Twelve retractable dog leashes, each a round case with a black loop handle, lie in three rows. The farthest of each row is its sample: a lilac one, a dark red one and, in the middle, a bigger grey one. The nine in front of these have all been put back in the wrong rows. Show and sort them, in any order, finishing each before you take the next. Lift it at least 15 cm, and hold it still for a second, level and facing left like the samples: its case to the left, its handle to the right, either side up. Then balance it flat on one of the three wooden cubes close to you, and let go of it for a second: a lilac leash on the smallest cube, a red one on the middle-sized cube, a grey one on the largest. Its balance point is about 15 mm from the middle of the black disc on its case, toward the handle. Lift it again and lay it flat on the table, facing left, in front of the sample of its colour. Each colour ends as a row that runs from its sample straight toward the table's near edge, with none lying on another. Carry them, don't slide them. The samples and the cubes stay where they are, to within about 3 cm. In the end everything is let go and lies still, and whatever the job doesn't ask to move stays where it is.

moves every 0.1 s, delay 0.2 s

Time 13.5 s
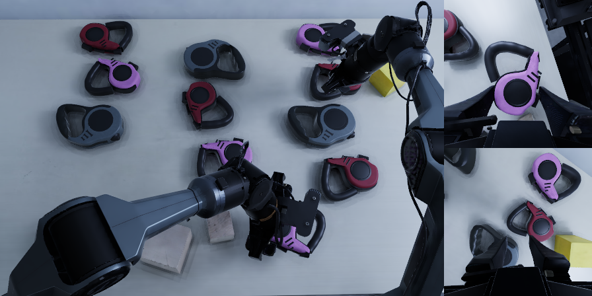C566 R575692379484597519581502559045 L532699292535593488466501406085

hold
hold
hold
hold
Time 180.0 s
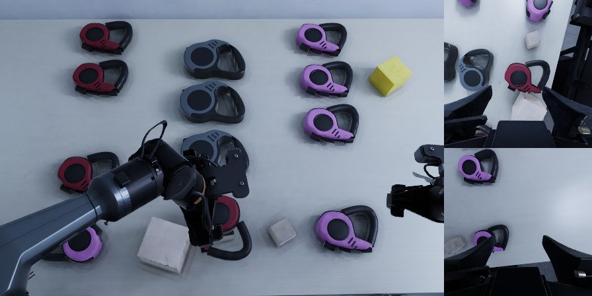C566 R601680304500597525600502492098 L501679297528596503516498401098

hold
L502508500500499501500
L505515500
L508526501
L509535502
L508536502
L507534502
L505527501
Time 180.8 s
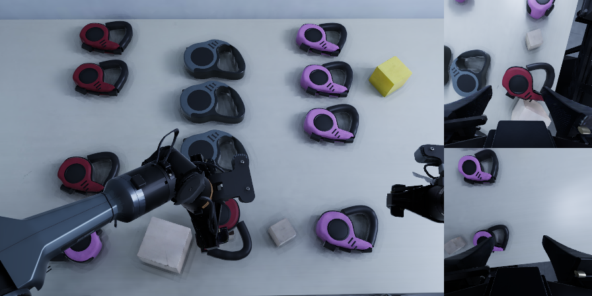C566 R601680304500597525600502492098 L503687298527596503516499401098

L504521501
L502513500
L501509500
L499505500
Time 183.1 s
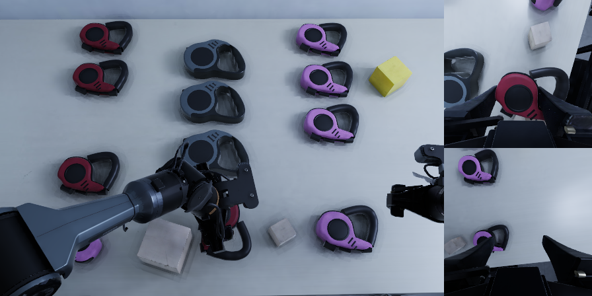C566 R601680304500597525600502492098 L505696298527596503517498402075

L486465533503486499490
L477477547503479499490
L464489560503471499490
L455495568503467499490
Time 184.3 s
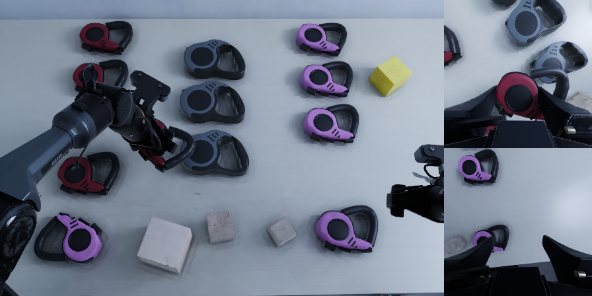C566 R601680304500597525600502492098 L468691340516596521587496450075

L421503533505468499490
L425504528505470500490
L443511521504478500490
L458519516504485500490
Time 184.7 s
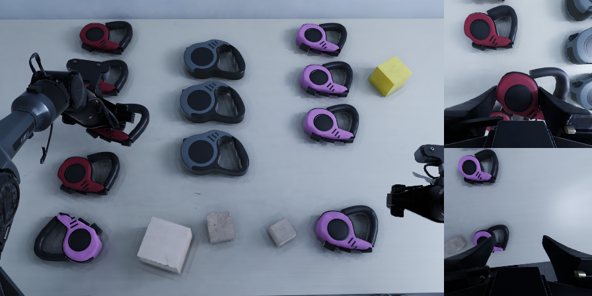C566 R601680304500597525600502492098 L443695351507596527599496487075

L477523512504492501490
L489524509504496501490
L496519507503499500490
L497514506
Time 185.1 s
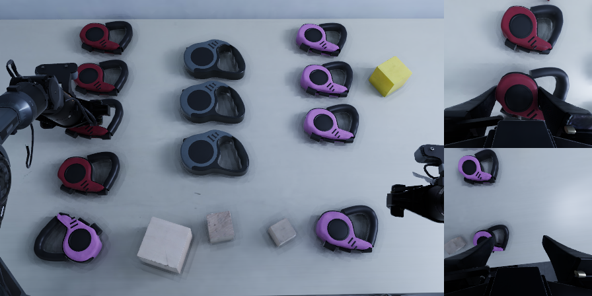C566 R601680304500597525600502492098 L431703355503596529600496505075

L498506506
L499501506
L499497506
L498497505
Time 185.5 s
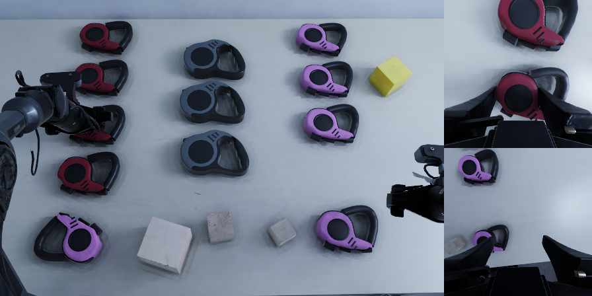C566 R601680304500597525600502492098 L431709355503595530600496505075

L498497504
L498497504
L499497504501500501525
L499497504501500501525
L499498504501500501521
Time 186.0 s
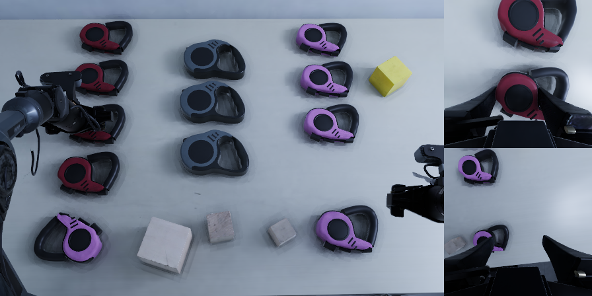C566 R601680304500597525600502492098 L431709356503595531600496505077

L498498503
L499499502
hold
hold
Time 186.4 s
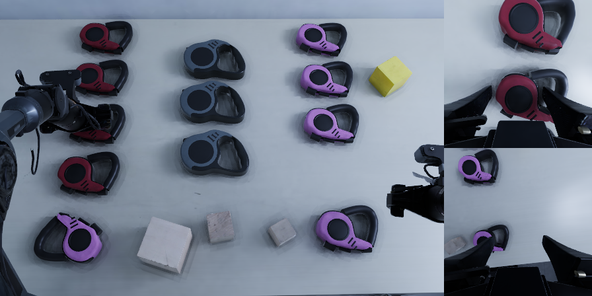C566 R601680304500597525600502492098 L430709357502595532600496505099

hold
hold
hold
hold
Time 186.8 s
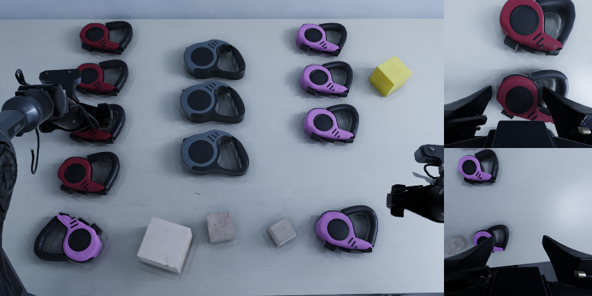C566 R601680304500597525600502492098 L430709357502595532600496505099

L499497498
L499493496
L499480492
L499467488
L503458482499499499500
L507457476498497499500
L516466463495489497500
L524475452493483495500
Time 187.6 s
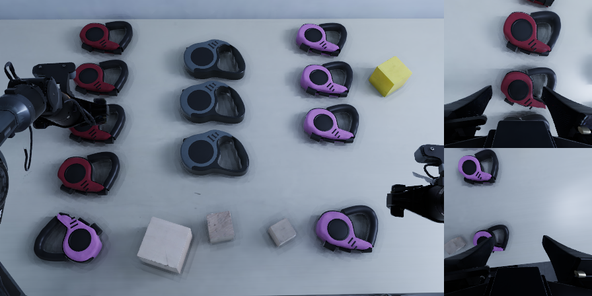C566 R601680304500597525600502492098 L430699355502595532600496506099

L532486438491475493500
L534493428490469493500
L529497423490465494500
L524498421490463496500
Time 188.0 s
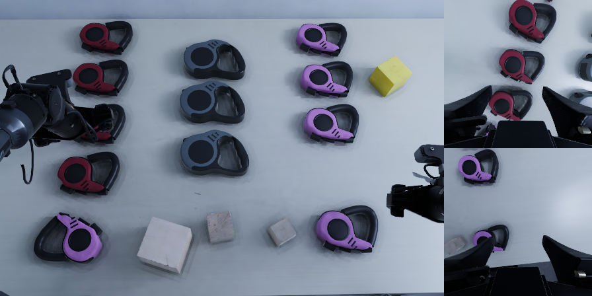C566 R601680304500597525600502492098 L438690340501596527596492526099

L514500421492462499500
L507502420493462501500
L498505423495463502500
L493506427496463504500
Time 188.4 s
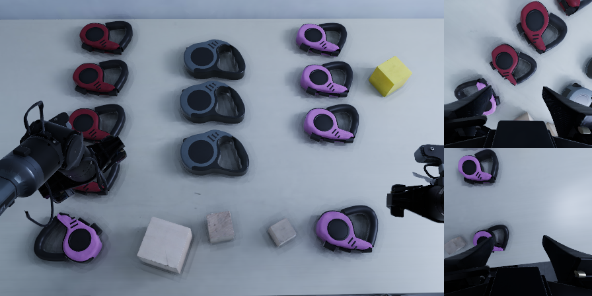C566 R601680304500597525600502492098 L446689316495598517577493563099

L489506439497469504500
L487505451498474505500
L489504468499484504500
L492503480499490503500
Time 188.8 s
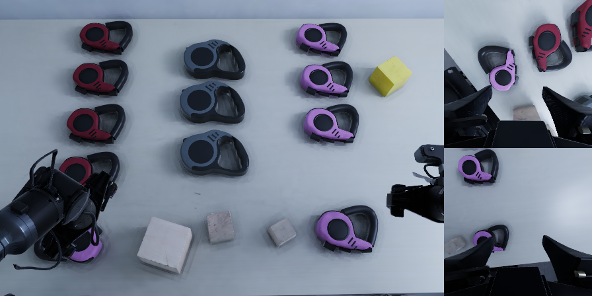C566 R601680304500597525600502492098 L444691296487599511548497588099

L494502488499496502500
L496501492
L496501493
L496501493
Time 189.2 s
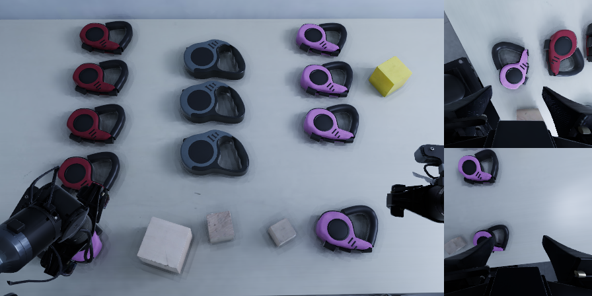C566 R601680304500597525600502492098 L442691292484598510538497593099

L496501493
L497500494
L498500496
hold
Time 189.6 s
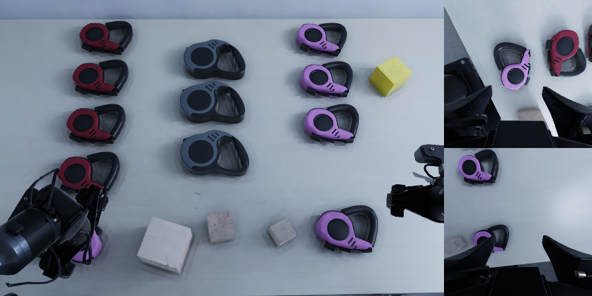C566 R601680304500597525600502492098 L441692291483598509538498593099

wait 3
L500504501
L499508501501500500500
L497521502501499500500
L495532504501499501500
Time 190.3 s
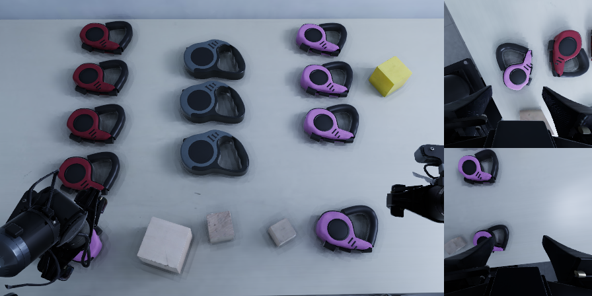C566 R601680304500597525600502492098 L441692290483598508538499593099

L495537505
L495537506
L497531505501500498500
L498526504
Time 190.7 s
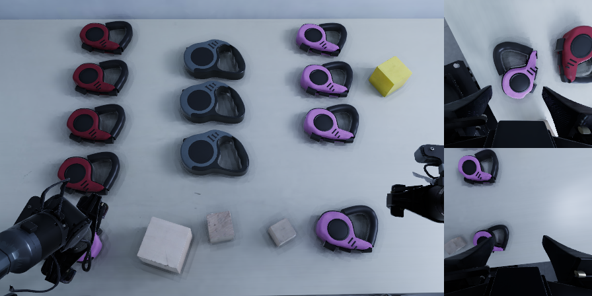C566 R601680304500597525600502492098 L439703290481598509538499593099

L499517503
L500510503
L500506502
L500504501
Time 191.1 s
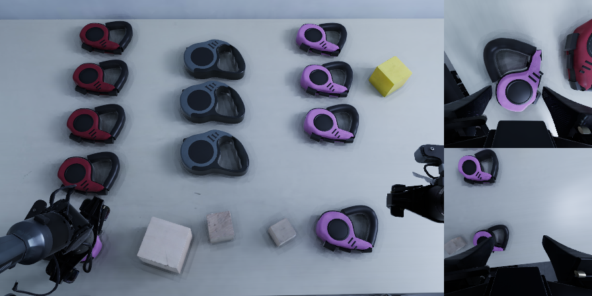C566 R601680304500597525600502492098 L438708291482598509538498592099

L500503500
L500503500
L500503500499499499460
L500502500499499499460
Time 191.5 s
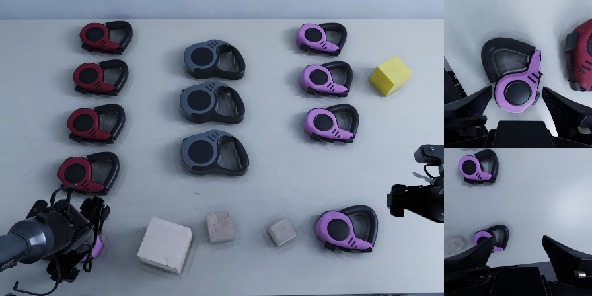C566 R601680304500597525600502492098 L438709291482598510538498592099

L500502500499500499460
L500501500499500499460
L500501499499500500460
L500501499499499500460
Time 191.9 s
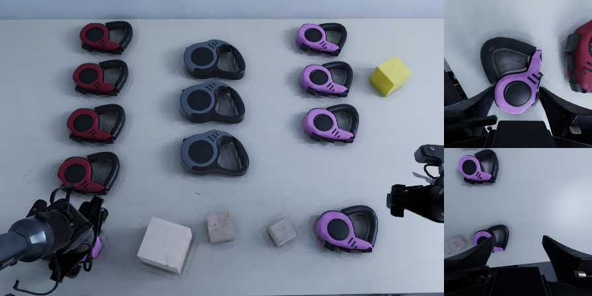C566 R601680304500597525600502492098 L438709291483598509538498592084

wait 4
L501497499
L501494499
L501480499
L502466500500500501490
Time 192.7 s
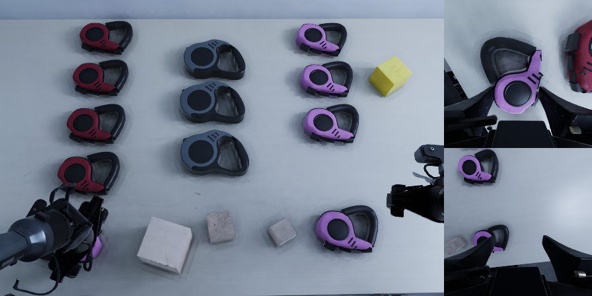C566 R601680304500597525600502492098 L438709291483598509538498592084

L506458504501505499490
L509456505500509498490
L520463509498523498490
L529469512497534497490
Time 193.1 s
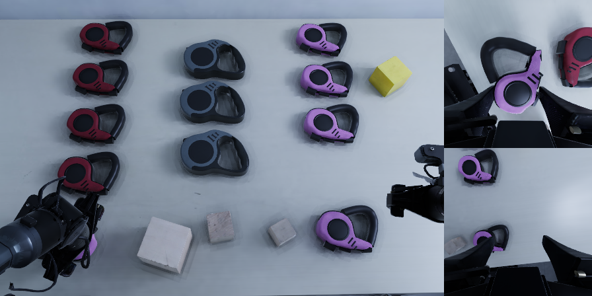C566 R601680304500597525600502492098 L438700291482598508539499592084

L539474514497546497490
L545475514497552497490
L549477511497556497490
L550478508497557498490
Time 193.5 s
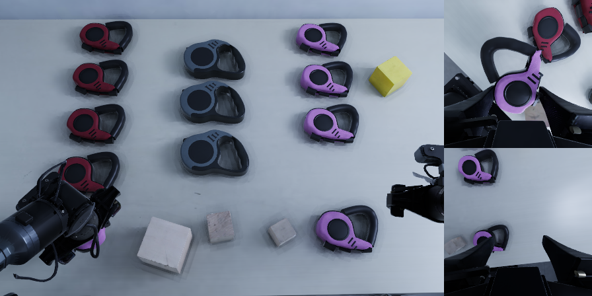C566 R601680304500597525600502492098 L447691293488599510571501571084

L551478504498557497490
L552478501498557497490
L553477497499558497490
L553477494499558497490
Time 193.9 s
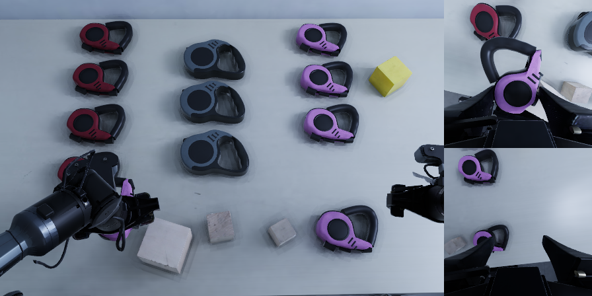C566 R601680304500597525600502492098 L462685294497599512599501515084

L553476489500558497490
L553476486501558496490
L553475481502559496490
L553475478502559495490
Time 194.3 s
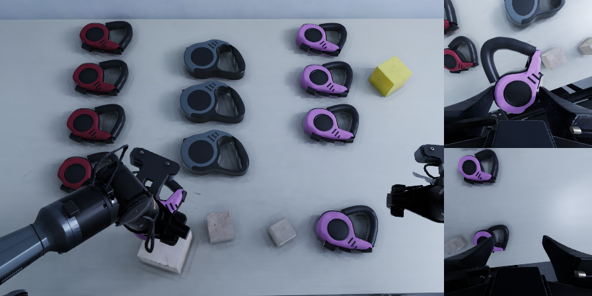C566 R601680304500597525600502492098 L477680291506599509588499452084

L551474474502559495490
L549474471502558494490
L542477472503551494490
L536479474503543494490
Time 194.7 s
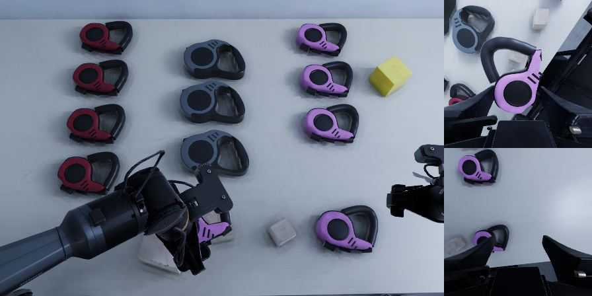C566 R601680304500597525600502492098 L491673284513599503540498408084

L524484482502528495490
L516487488501517496490
L509490493500508497490
L507492495500504498490
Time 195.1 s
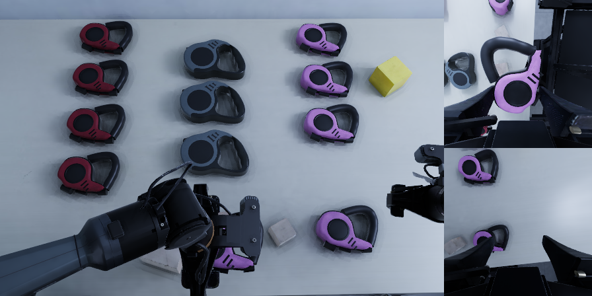C566 R601680304500597525600502492098 L499670277517599498496499400084

L506492496499502498490
L506492496499502497490
L506492496500502497490
L506492497500501497490
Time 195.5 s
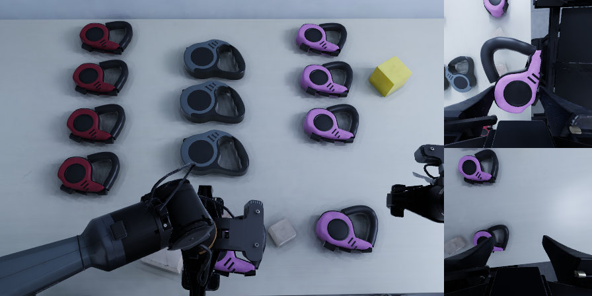C566 R601680304500597525600502492098 L500669277516599498492499400084

L505492498
L503494498
L501496498
L500498499
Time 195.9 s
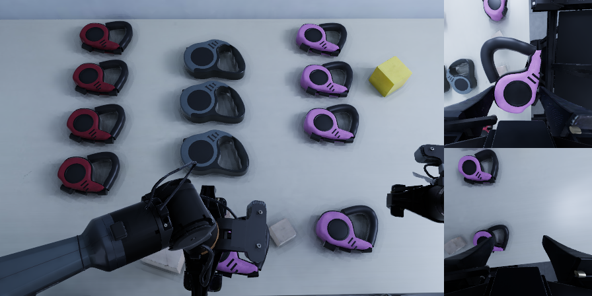C566 R601680304500597525600502492098 L501668276518598497491499400084

L500498500
hold
hold
hold
hold
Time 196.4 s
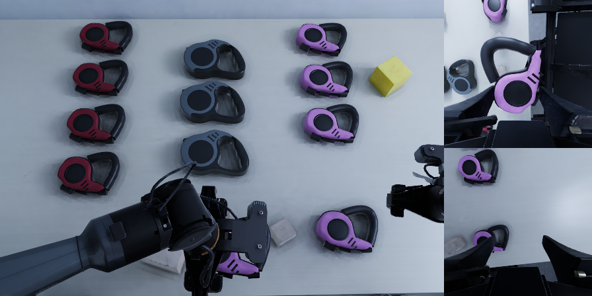C566 R601680304500597525600502492098 L501668276519598497491499400084

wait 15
L502500501500498500490
L504501503500496500490
L514505509500487501490
L524509513499479502490
L539519519499467503490
L548526524499459503490
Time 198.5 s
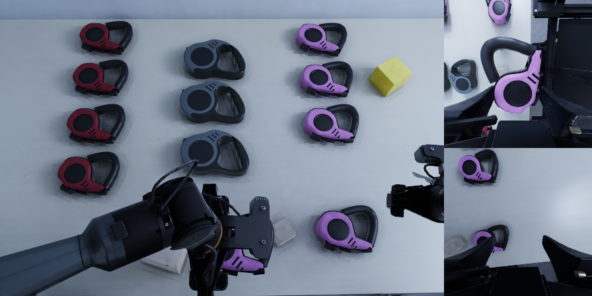C566 R601680304500597525600502492098 L504667277520598498499498400084

L553532525500454502490
L555536524501452501490
L549539519502456500490
L542541516502461499490
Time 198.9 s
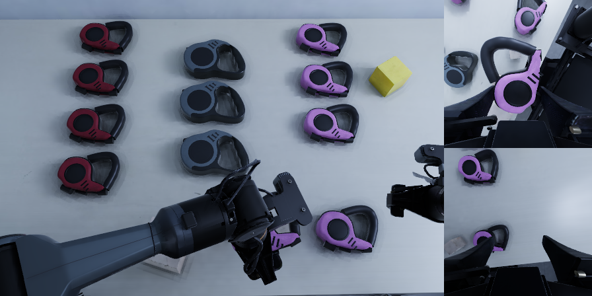C566 R601680304500597525600502492098 L521674283516599504542497409084

L529541511502473499490
L519540509502482499490
L510535506503492499490
L505531504503497499490
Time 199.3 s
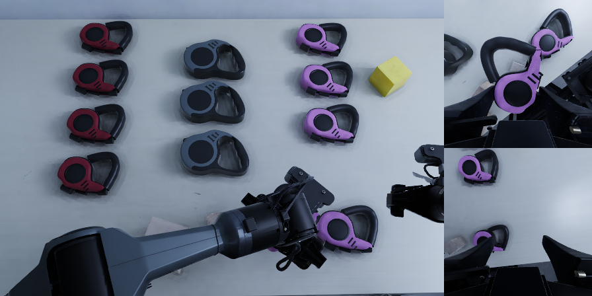C566 R601680304500597525600502492098 L535688286512599512576498435084

L502526503
L499523502
L498517502
L498513502
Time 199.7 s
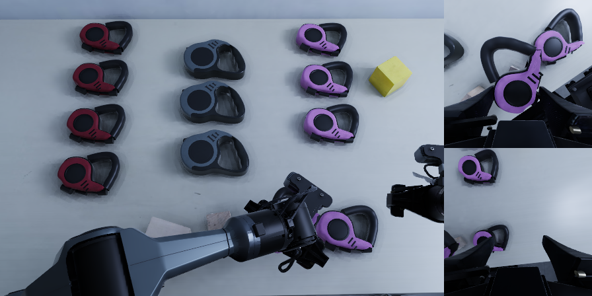C566 R601680304500597525600502492098 L537694287514598513578497437084

L498510502
L498509501
L498508501
L497508501
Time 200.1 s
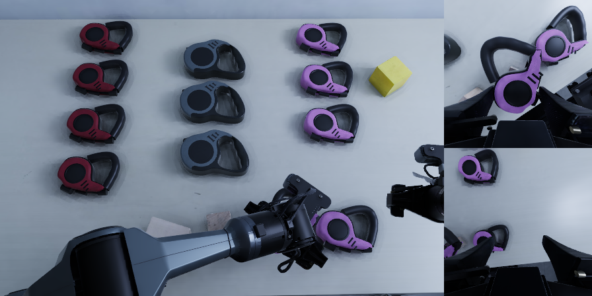C566 R601680304500597525600502492098 L537696287514598513578497437084

L497507501
L498505501
L500502501500500501516
L501500500500500500516
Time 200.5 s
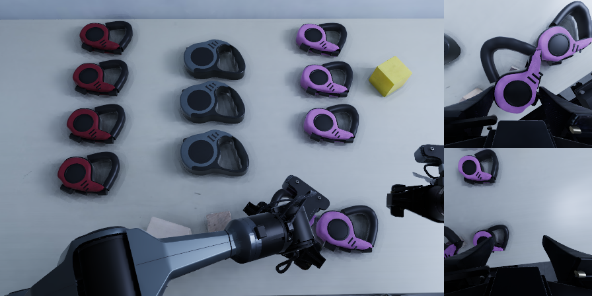C566 R601680304500597525600502492098 L536698288513598514578499437084

L501499500500500500513
hold
hold
hold
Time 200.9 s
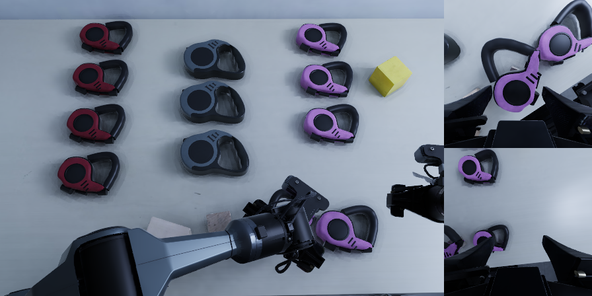C566 R601680304500597525600502492098 L536698288513598515577499437098

hold
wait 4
L498497499
L498494498
L497480495
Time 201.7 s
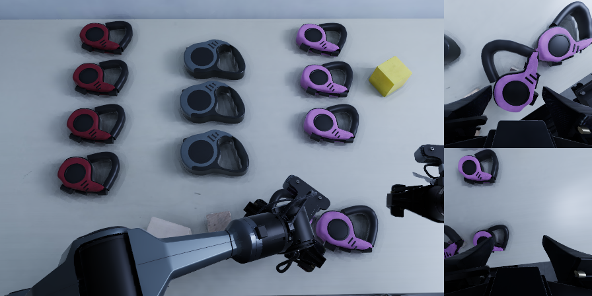C566 R601680304500597525600502492098 L537698288513598515577499437098

L496465493499500500500
L494454499499498499500
L492450505500497498500
L484462523500492498500
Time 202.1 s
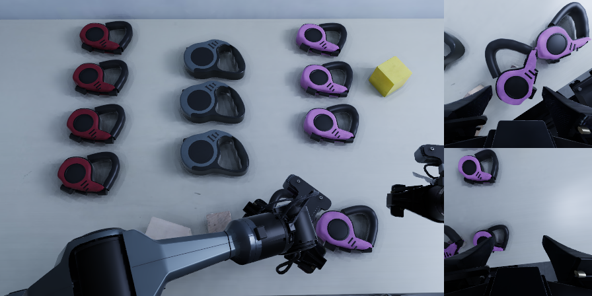C566 R601680304500597525600502492098 L536693287512598514578500437098

L477473540499488499500
R497500502500498500500 L467485559499483499500
R493500503500496500500 L460490568500480499500
R475500507500487500500 L453492570500478498500
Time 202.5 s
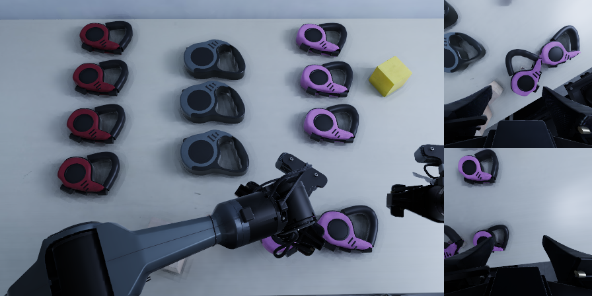C566 R601680304500597525600502492098 L531682295510598516583500444098

R458500510500478500500 L449492569500478498500
R436500507500468500500 L445492564500479498500
R423500503500461500500 L443492559500479498500
R415500492500457500500 L450493547501482498500
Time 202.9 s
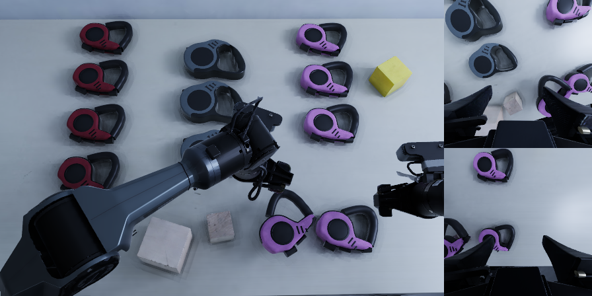C566 R592680306496597525600502509098 L517681319506598518594500467098

R414499483500455500500 L458493537501486498500
R418500471500455500500 L473494523501491498500
R422500462500456500500 L485494511500495498500
R438500460500463499500 L494494504
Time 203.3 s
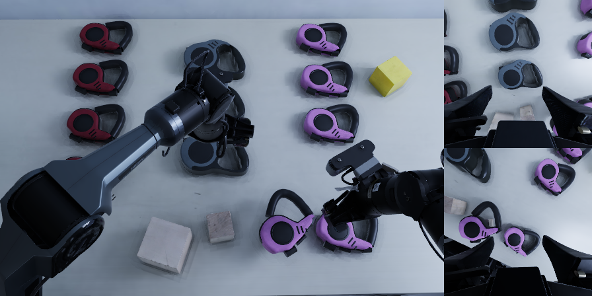C566 R564680306485597520584502555098 L501681335503598519599500487098

R451500462500469499500 L498494501
R471500474500480499500 L500494500
R484500485500488500500 L500494500
R493500493500495500500 L500495500
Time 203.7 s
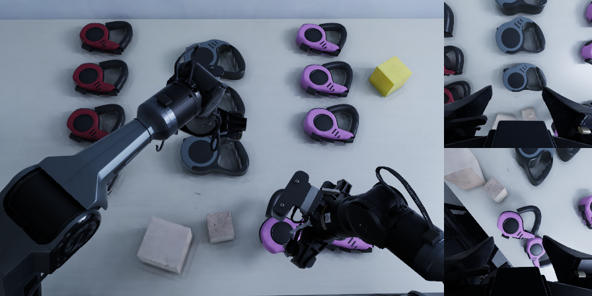C566 R542680295478597513554501584098 L499681337503598519599500489098

R497500497 L500495500
R498500498 L500497500
hold
hold
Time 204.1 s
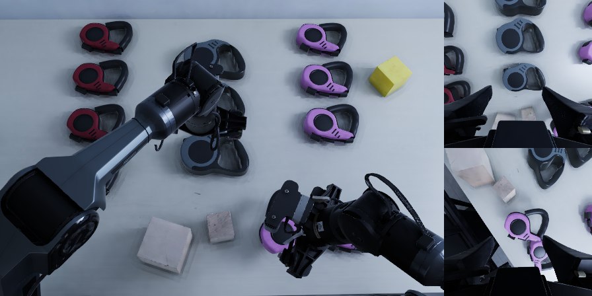C566 R540680293477597512549501587098 L499680337504598519599498490098

hold
hold
hold
R499502500
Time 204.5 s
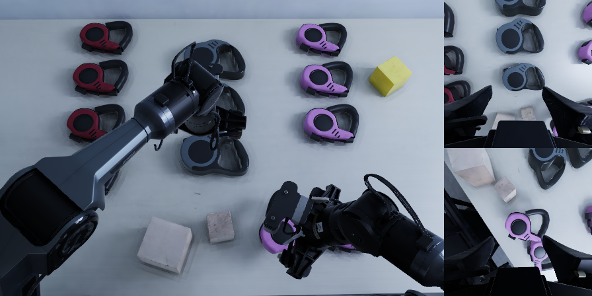C566 R539680292477597511548501588098 L499679337504598519599498489098

R498504501
R494516503
R491529506
R490538506
R489540507
R491534505
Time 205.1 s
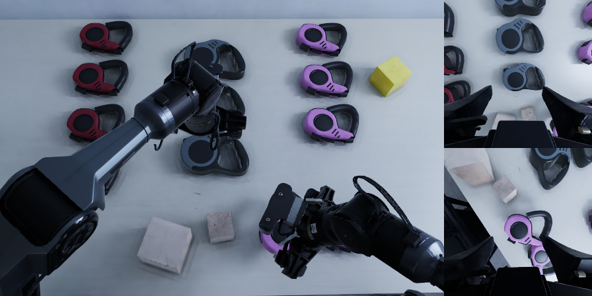C566 R538685293477597512548501588098 L499679337504598519599498489098

R492527505
R495518503
R497511502
R499506500
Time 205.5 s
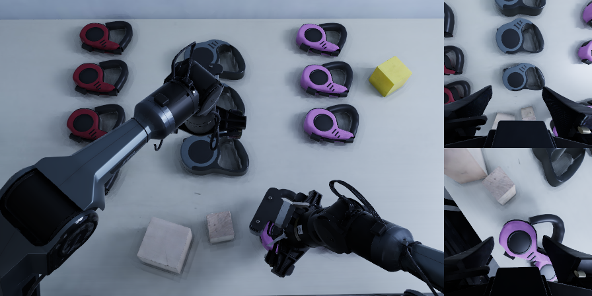C566 R535695295477597512548501588098 L499679337504598519599498489098

R500504500
R500504499
R500504499
R500504499499500499460
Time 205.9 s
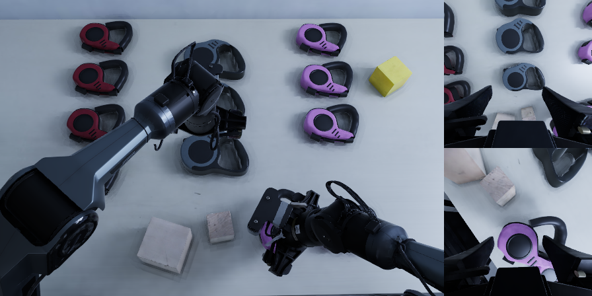C566 R534696295477597512548501588098 L499679337504598519599498489098

R501503499500500499460
R501502499500500500460
R501501500500500500460
R501501500500500500460
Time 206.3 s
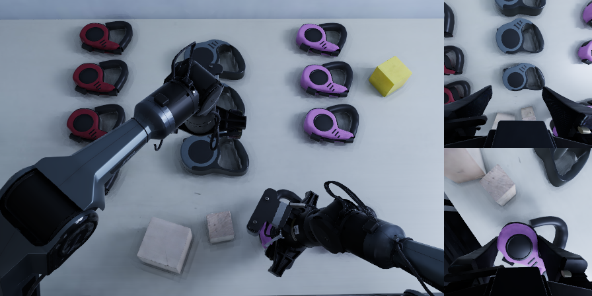C566 R534697295477597512548501588075 L499679337504598519599498489098

R501501500500500500460
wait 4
R501497500
R502493501
R502479501
R502465500
R504458509501505500490
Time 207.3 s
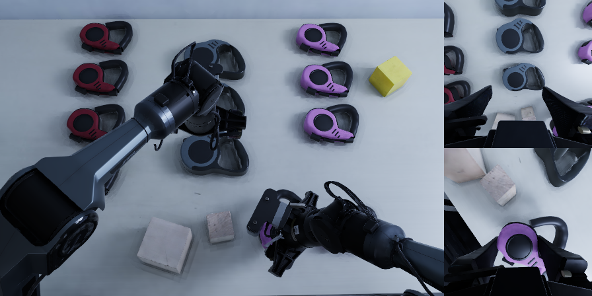C566 R534697295477597511548501588075 L499679337504598519599498489098

R506459518502510500490
R517473538503524500490
R527486553503534500490
R541499566503544501490
